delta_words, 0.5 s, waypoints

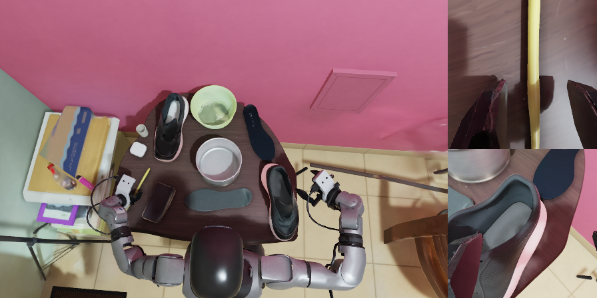R 272 963 219, -58 60 55, 70 1 72, 79. L -346 1116 217, 23 83 51, 92 -1 -39, 43. Camera 1140, 0 94 33, 100 0 0

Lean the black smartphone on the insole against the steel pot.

R right 0 tipaway 0 close 1 L right 17 up 21 near 32 tipnear 1 cw 1 tipright 3 open 16
